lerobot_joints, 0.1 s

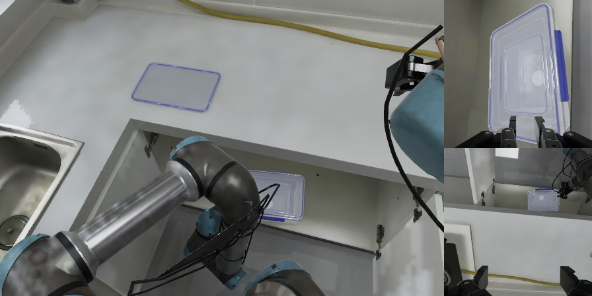R joints 44 -128 111 -95 -69 -41, 374 -280 418, 50 -1 -87, 2 100 0, 88. L joints 56 14 90 -235 -81 -114, 570 46 -454, 63 -23 -74, -76 3 -65, 26. Camera -14 -72 813, 54 15 -83, 17 -98 -7
{"right_j1.pos": 43.7, "right_j2.pos": -127.8, "right_j3.pos": 111.0, "right_j4.pos": -95.4, "right_j5.pos": -69.2, "right_j6.pos": -40.7, "right_grip.pos": 100, "left_j1.pos": 55.7, "left_j2.pos": 14.3, "left_j3.pos": 89.5, "left_j4.pos": -234.9, "left_j5.pos": -80.6, "left_j6.pos": -114.1, "left_grip.pos": 30}

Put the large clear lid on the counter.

{"right_j1.pos": 43.7, "right_j2.pos": -127.8, "right_j3.pos": 111.0, "right_j4.pos": -95.4, "right_j5.pos": -69.2, "right_j6.pos": -40.7, "right_grip.pos": 100, "left_j1.pos": 51.0, "left_j2.pos": 27.1, "left_j3.pos": 76.8, "left_j4.pos": -239.1, "left_j5.pos": -76.2, "left_j6.pos": -117.6, "left_grip.pos": 30}
